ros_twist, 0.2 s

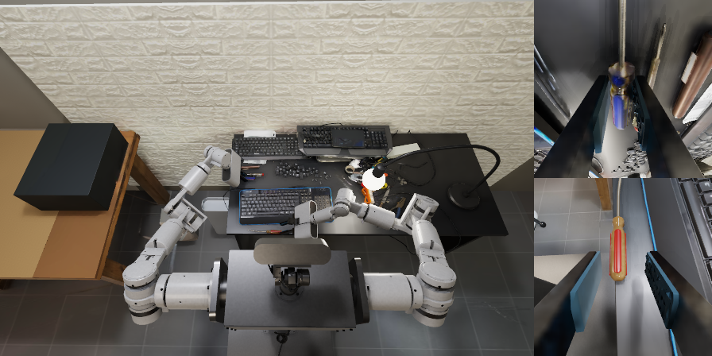R 321 -9 47, 3 68 -73, 100 -5 0, 34. L 599 176 23, 14 -38 -92, 99 -1 15, 17. Camera -113 38 1283, 49 2 -87, 1 -100 -2

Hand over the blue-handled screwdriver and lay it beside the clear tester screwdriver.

right_twist: {linear: {x: -0.001, y: 0.002, z: 0.001}, angular: {x: -0.03, y: 0.00, z: 0.00}}
right_gripper: {position: 0.034}
left_twist: {linear: {x: -0.002, y: 0.002, z: -0.008}, angular: {x: 0.00, y: -0.01, z: 0.00}}
left_gripper: {position: 0.027}
